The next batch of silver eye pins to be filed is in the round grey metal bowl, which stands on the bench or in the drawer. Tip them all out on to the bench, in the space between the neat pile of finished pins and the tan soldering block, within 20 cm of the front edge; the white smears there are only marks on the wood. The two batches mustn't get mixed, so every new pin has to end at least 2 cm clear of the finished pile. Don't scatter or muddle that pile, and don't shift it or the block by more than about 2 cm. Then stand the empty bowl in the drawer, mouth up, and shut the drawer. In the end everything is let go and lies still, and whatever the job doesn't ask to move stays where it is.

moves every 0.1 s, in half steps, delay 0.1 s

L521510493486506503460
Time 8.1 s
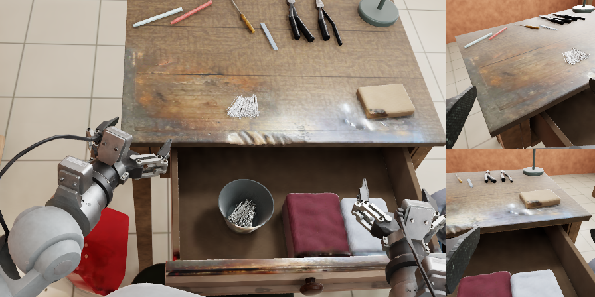C555 R591683367514524596599497486101e609698212 L485690394537530588592501461100e391699275

L542520487470512504460
L551512488468514505460e459424617
L545512490471514508466e451396624
L543518491469514509478
L546518492469514509489
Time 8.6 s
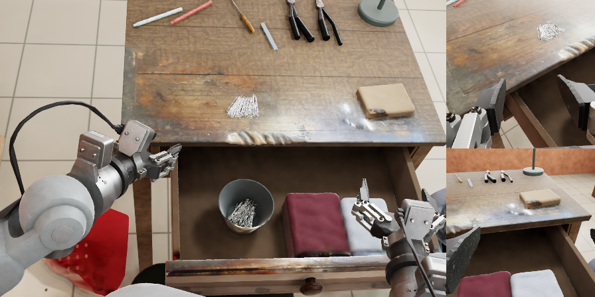C555 R591683367514524596599497486101e609698212 L497697389545556570587491451040e387685294

L547516494469514509500e498404601
L544518493469514509500e504400594
L541518496469512509500
L541520496469512509500
L543522495469514509500e527390577
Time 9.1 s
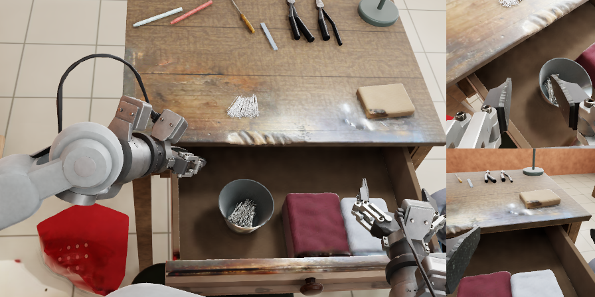C555 R591683367514524596599497486101e609698212 L510702384549576543581479445038e389664317

L543526495467514508500e535376575
L532542506473510508500
L520556514482506509500
L513560506485504505500
L508536504491502503500
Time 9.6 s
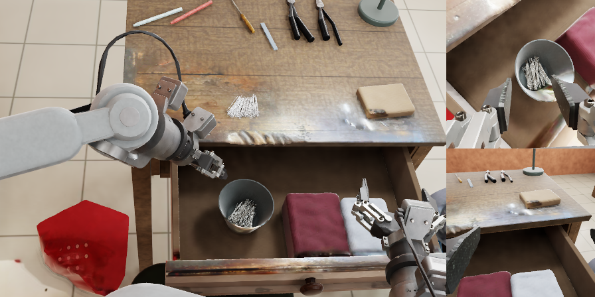C555 R591683367514524596599497486101e609698212 L519713383549585520576470443038e397645330

L498530507e510470511
L500528506e507472508
L494532508
L496528506
L499522504
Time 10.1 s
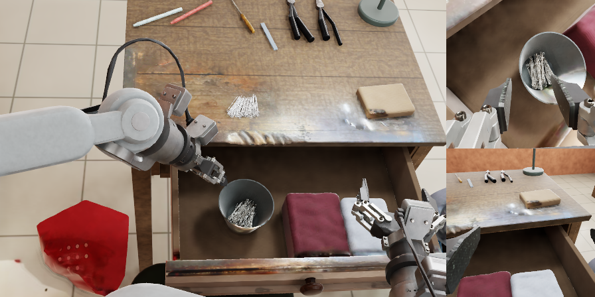C555 R591683367514524596599497486101e609698212 L519719384548586519576470443038e400641332

L499520503e506472506
L501518502e509464507
L495516504
L497516503
L499512504
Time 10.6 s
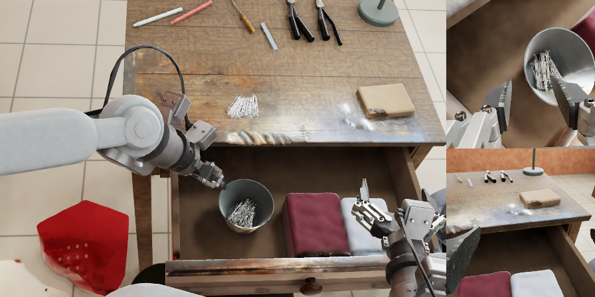C555 R591683367514524596599497486101e609698212 L519723385548586519576470443038e401637333

L501508502e506480504
Le506478504
hold
hold
hold
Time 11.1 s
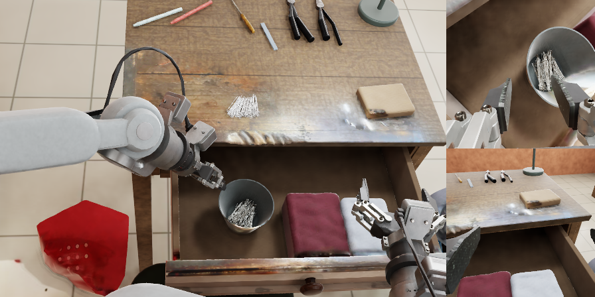C555 R591683367514524596599497486101e609698212 L519724385548586519576470443038e403636334

hold
L512522504
L524544508
L528556507
L524554508e540506522
L520542508e534496518
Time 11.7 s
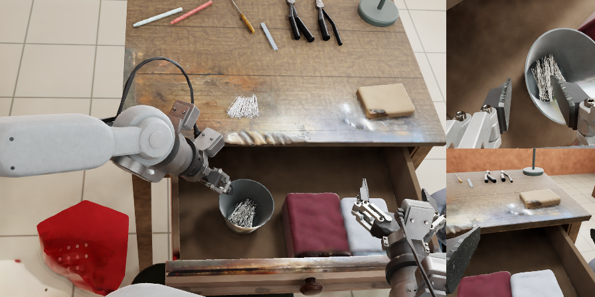C555 R591683367514524596599497486101e609698212 L524732387548586519576469443038e407638337

L512534509
L506518506501500502461
L501508502500500500461
L498502501500500500473
L498502501500500500493
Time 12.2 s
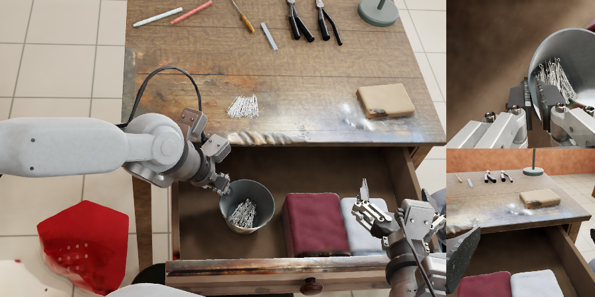C555 R591683367514524596599497486101e609698212 L527737388548586518576469443005e412638339

hold
hold
hold
L498484501
L498468501
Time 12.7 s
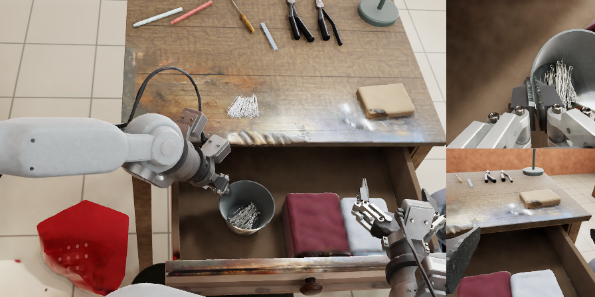C555 R591683367514524596599497486101e609698212 L526737387548586518576470443003e412637339

L501450502
L504440501e497456497
L504460501e500464500
L503482501
L502500495
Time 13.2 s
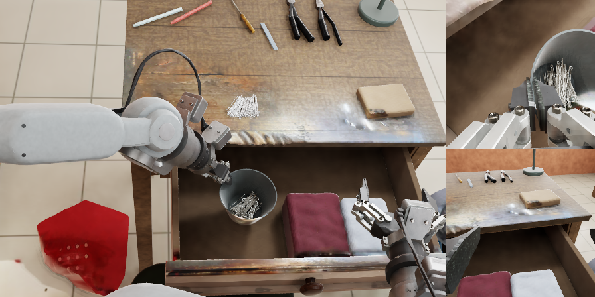C555 R591683367514524596599497486101e609698212 L526728388548586519577470443003e411632339

L504498494
L505498496
L505498496
L503498497
L503498497
L503498497
L503498497
L503498497
L503498497
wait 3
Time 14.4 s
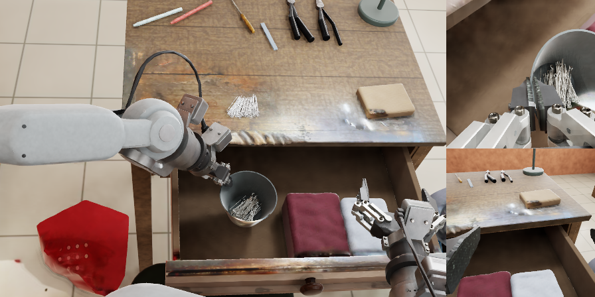C555 R591683367514524596599497486101e609698212 L526728388548586518576470443003e411631339

hold
L505464502507504502498
L511430502513508506498
L520396503519512506498
L524384502521512505498
L525380506522514507498e513426493
L527380511522516507498e521420493
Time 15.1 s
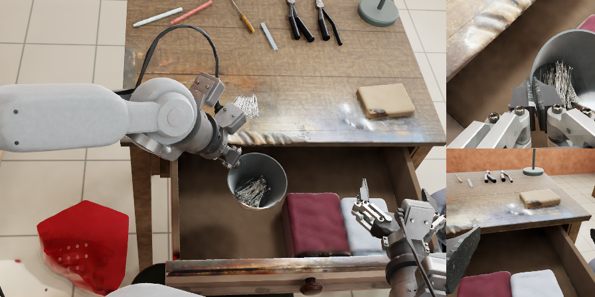C555 R591683367514524596599497486101e609698212 L530705388545585527572483433003e413621338

L537400544527518510498
L544422571529518511498
L541452579524512508498
L534468577521508505498e560458506
L530482572517508507498e561456504
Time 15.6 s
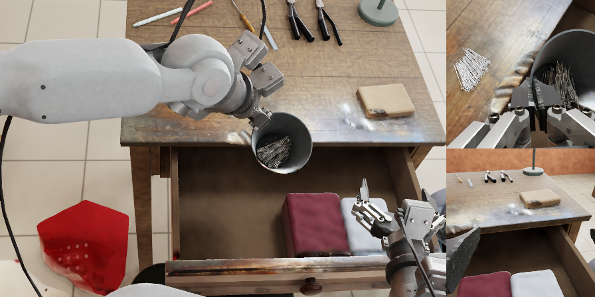C555 R591683367514524596599497486101e609698212 L541688401544581538562503422003e423609339

L515488554513506508498
L514488557513506506498
L522488562515508507498e553474500
L530486572517508507498e566468500
L516486556515506505498
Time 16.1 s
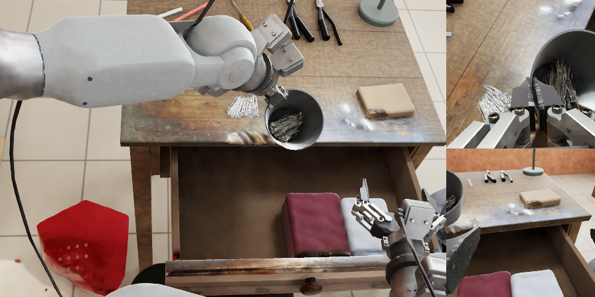C555 R591683367514524596599497486101e609698212 L549685415543579544554517418003e436603340

L513490559515504505498
L525494563517508507498e556490501
L535494568519510506498e568494501
L515494554515506507498
L516496556515506505498
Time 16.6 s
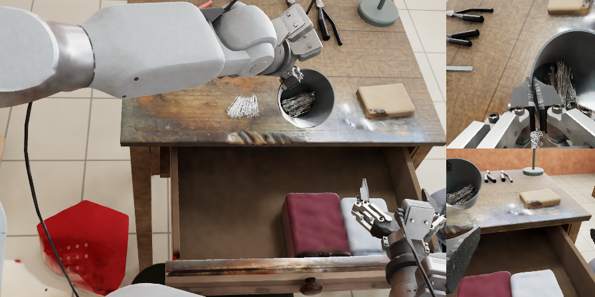C555 R591683367514524596599497486101e609698212 L555684426543575551548529417003e449600340

L528502562517510507498
L534504571522510507498
L518502551515506505498
L518502551515506505498
L527500563520510508498
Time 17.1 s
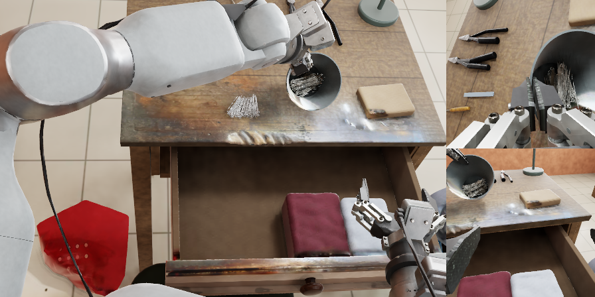C555 R591683367514524596599497486101e609698212 L562684440544568558538544419003e460606342

L528504560520508508498
L521506554526506508498e527548510
L521508552534508507498e517554511
L517516524535504502498
L504520505537500504498
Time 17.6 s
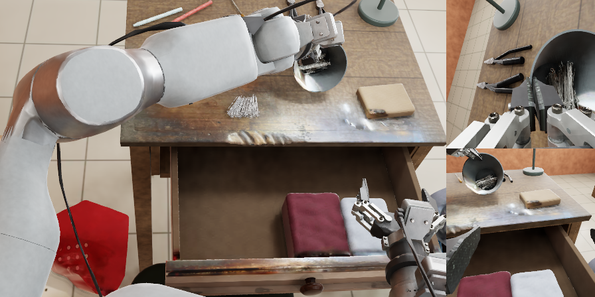C555 R591683367514524596599497486101e609698212 L569684453545553572530567432003e467615343

L502522487533502503498
L499524485527502503498e477538512
L496510489525500504498e475540513
L498504488519498500498
L502498487519500500498
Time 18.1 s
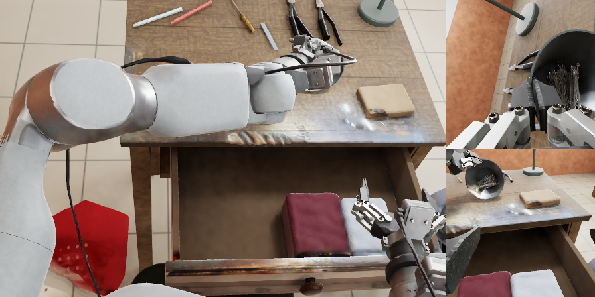C555 R591683367514524596599497486101e609698212 L569686450544536582527582450003e464621345

L500500487518500502498
L496502489518500502498e486532507
L499500490518500502498e482538509
L497502491515500499498
L499500490515500501498
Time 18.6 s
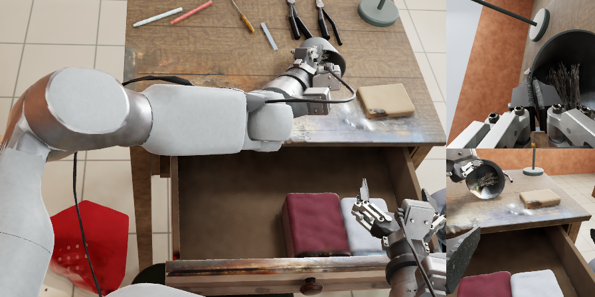C555 R591683367514524596599497486101e609698212 L570685447544521587527590465003e462628346

L497500491518500502498
L497502492518500502498e495534504
L501504491518500502498e494540502
L496502495517498500498
L496500499520498502498
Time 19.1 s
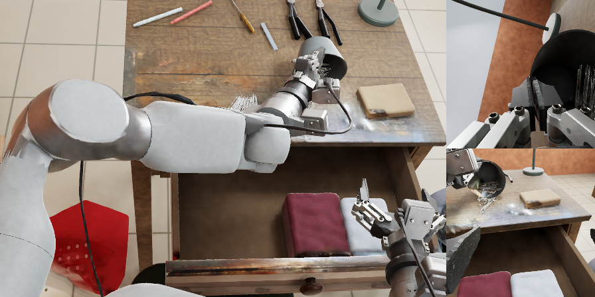C555 R591683367514524596599497486101e609698212 L570684445544507589526594480003e462634347

L497498503522498503498
L496500508524500502498e508548497
L496500514524500502498e507554495
L489478523517498500498
L492452526513498502498
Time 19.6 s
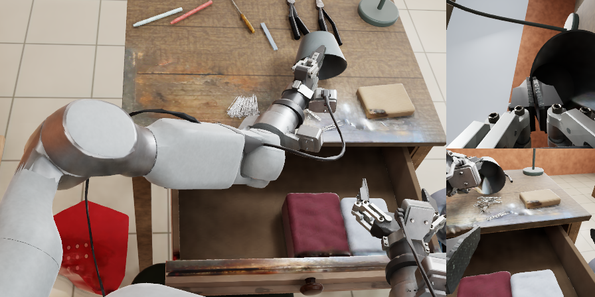C555 R591683367514524596599497486101e609698212 L570683446545492589524597496003e464642346

L495456517509498501498
L496482508e494504500
Le494510500
L497502503
L495500504
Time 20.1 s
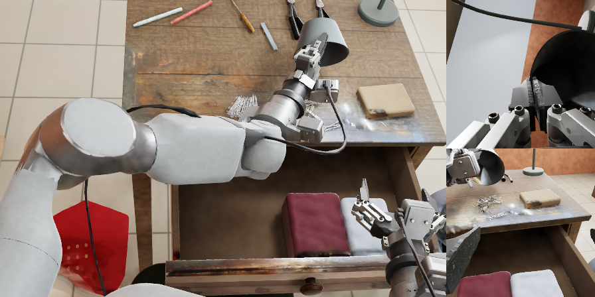C555 R591683367514524596599497486101e609698212 L570677448544488589524597501003e464642346

L495500504
L495500504
L495500504
L495500504
L495500504
L497498503
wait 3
L489500487485496495498
L478500474471494489498
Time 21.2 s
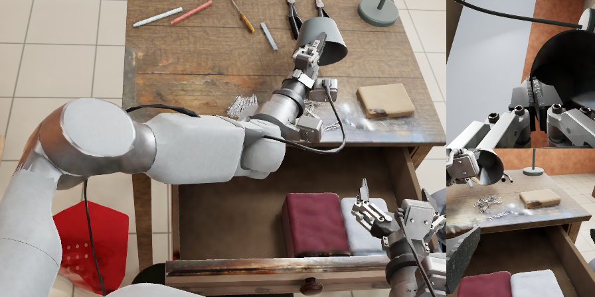C555 R591683367514524596599497486101e609697212 L568678448542491590525597498003e461640347

Re530470500 L480492462467494484498
Re539462501 L483490457467494484498
L485494457465496485498
L483492457465496485498
Re520476502 L479494454465494485498
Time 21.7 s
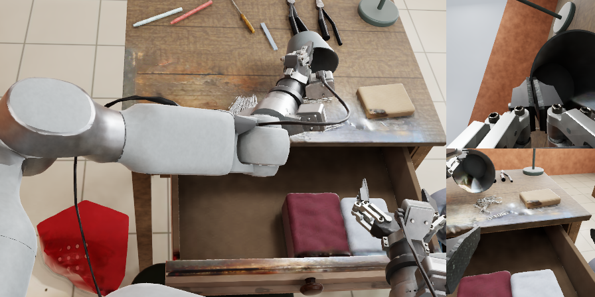C555 R591684367514524596599497486101e614692212 L560678440535515592538588471003e450634348

Re527470503 L477498449465494485498
L474502439467494484498e458466496
L470504434467494486498e457460494
L486498454483500493498
Re518478502 L484502455483498493498
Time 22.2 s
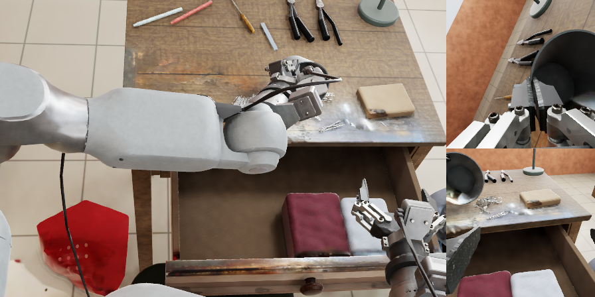C555 R591683367514524596599497486101e617689212 L553679428533536587549572452003e440628347

Re520474503 L474512444475496490498e468472492
L479508448480498490498e474460492
L476504449482496492498
L468514439475494490498
L475510447478498491498e469468490
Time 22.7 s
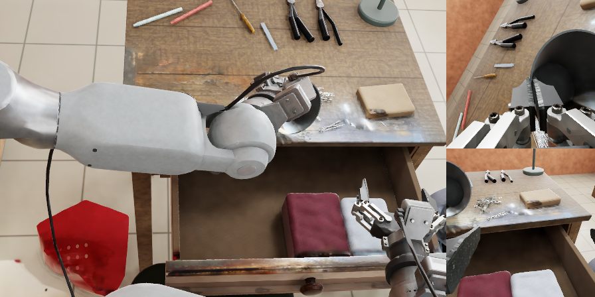C555 R591683367514524596599497486101e619686213 L546682417532550581557558442003e433624345

Re511484502 L477508447478498491498e472458487
Re513482502 L468508441476496492498
L472508451480496492498
R491514482498498501463 L476508449480496492498
R483526466496496501463 L470512441475494490498e465464480
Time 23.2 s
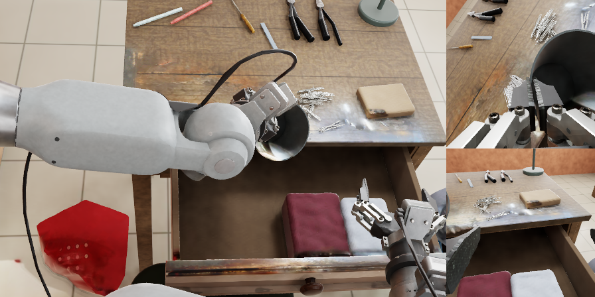C555 R591684366514524596599497486097e621683212 L539686404533563570563541434003e424619342

R482528466496496499471 L476508449480496490498e472456480
R478532461496496499489 L474512456481496494498
R474538450494494502500 L472524451476496492498
R475538454494494502500 L476522457478496491498
R477538453494494500500 L482530466478496491498e476492487
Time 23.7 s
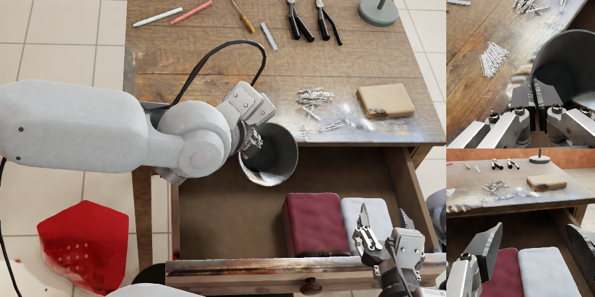C555 R586692356510528596600498490064e622675202 L531690392536574557570519431003e415615338

R473542448494494500500 L485544469475496490498e481494490
R474540452494494500500 L482542479478494493498
R474540452494494502500 L485552486478494493498
R473542448494494502500 L491566493475494490498
R474542452492494501500 L488564496476494492498
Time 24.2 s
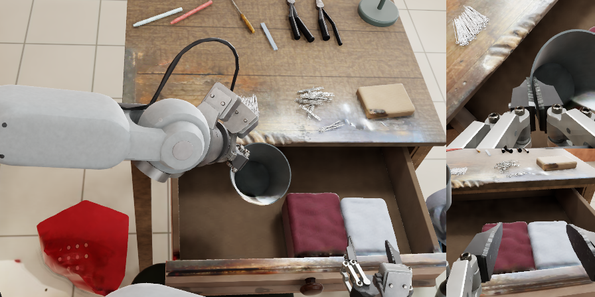C555 R581700345506531595600498494064e623666195 L529700387540580544573501431003e411616336

R476542456492494501500 L492564501476494494498
R473542454494494500500 L495570504476494492498e505520507
R474544456494494502500 L494572506478492491498e507520508
R473550459494494502500 L493568505478492493498
R473558461492494501500 L497568503478494493498
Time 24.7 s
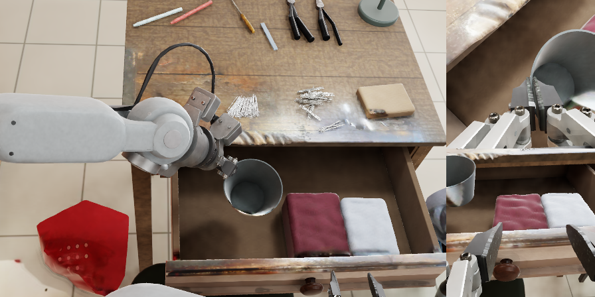C555 R574710335501535594600498500064e623659191 L527716387545585529575482437003e410623338

R477558466492496501500 L495558504482496496498
R477558476494496502500 L494554502486496496498
R475568483492494503500 L500550500490498495498
R483556489494496502500 L499544498492498496498
R500500500500500500500 L500500500500500500498
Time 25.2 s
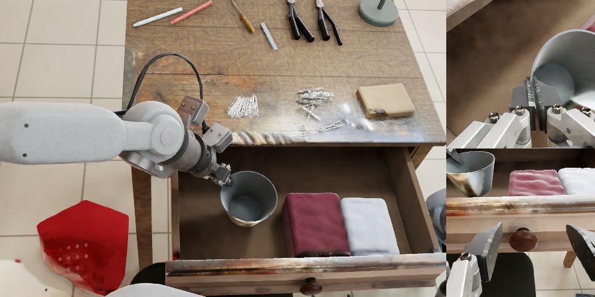C555 R569719329497538592600499504064e621662189 L526729388548586520576471442003e412629339

R500500500 L500500500500500500498
R504498501 L503502497
R503494501 L499510496
hold
hold
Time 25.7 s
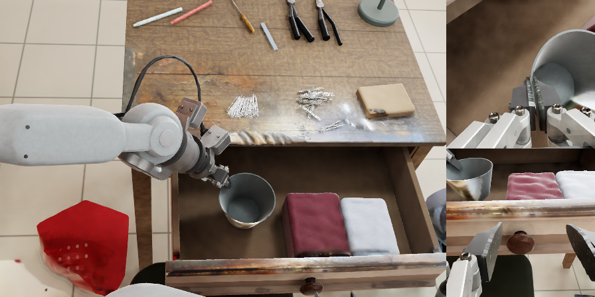C555 R570719330497538592600499504064e622661190 L526730388548586519576470443003e412630339

hold
R494512502487498498500 L502508499
R491524505474496499500 L502514499
R488516513471494497500 L501518497
R488516515471494497500 L501518497
R488514515471494497500 L501518497e512492504
R491516516470494498500 L499518498e513490506
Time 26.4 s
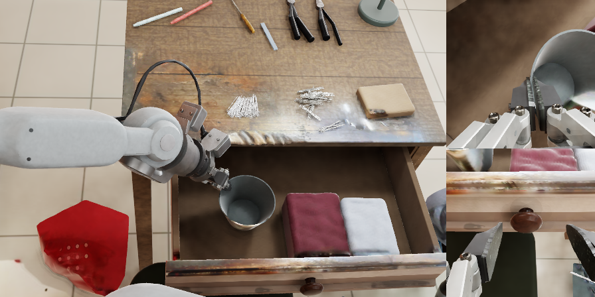C555 R567727330494563577600499508064e624666197 L526734388548585519576470443003e413631340

R490522525474494499500 L499514498
R494530536478496499500e499560575 L500512500
R495538540487500500500e504540571 L502512499498500501498
R499536545 L499512498
R497538533 L501510497
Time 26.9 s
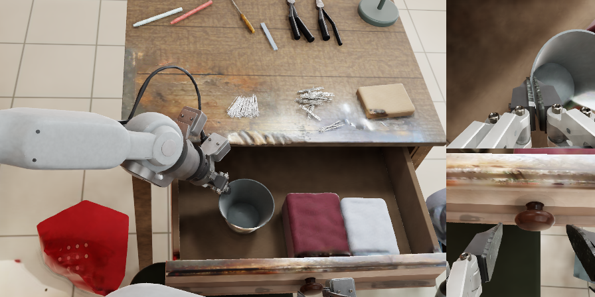C555 R565735337493575566599500511064e623678209 L526736388548586519576470443003e415630341

R497532527e506506534 L501512496
R499518515500500500460e511492526 L501508497499500498528e508490504
R504506505499498498460 L499506496498500501528e507490502
R503502501499500498460 L495506498499500503522
R496502499498500501460 L500502500500500500506
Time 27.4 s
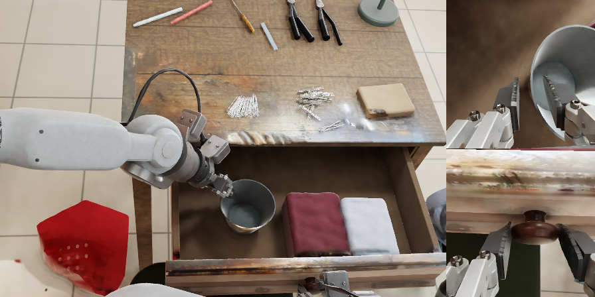C555 R565739340493575566599499511045e623680214 L526738388548586519576470443028e416630341

R496502499498500501460
R496502499500498500460
R496502499
R496502499 L492482496
R495502498 L483464493
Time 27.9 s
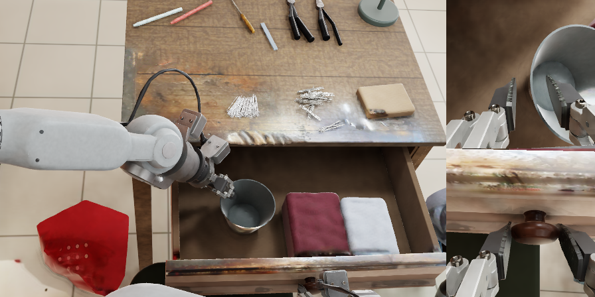C555 R565739340493575566599499511045e624680215 L526737388548586519576469443029e415629341

R495502498e518474515 L478444487
R495502498e524466519 L478436480
R497502497 L488454483
R495502498 L489454481
R495502498 L484448472e476462479
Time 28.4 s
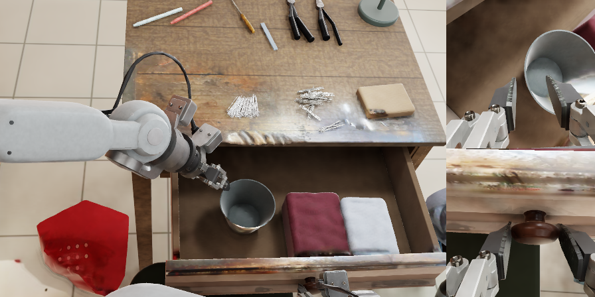C555 R565739340493575566599499511045e627675217 L521725384548586519577469443029e408623336

R497502499e516474515 L482440474e472458476
R497502499e517470519 L487462481
R495502498 L490472482
R495502498 L489474481
R497500497 L490472484
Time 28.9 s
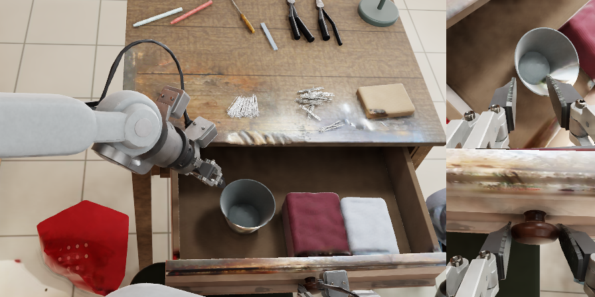C555 R565739340493575566599499511045e629671219 L518714380548586519576469443029e403616332

R497502497e510482511 L493476487e494472489
R495502498e512480515 L494480489e499470490
R496502499 L494484489
R496500499 L496488489
R497500497 L494488489
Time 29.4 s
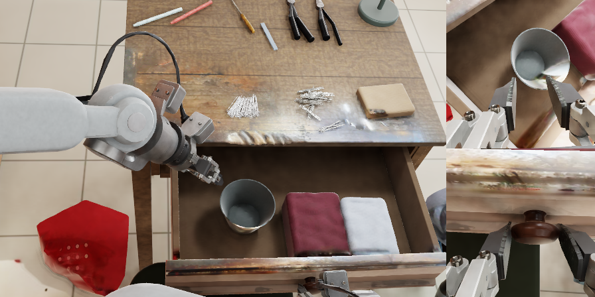C555 R565739341493575566599499511045e630669221 L517709378549585519576469443029e401612329

R497502497 L492488490
R495502498e508486510 L495490491e502476493
R496500499e508486510 L497494492e507478495
R495502498 L499500496
R497502497 L501502496
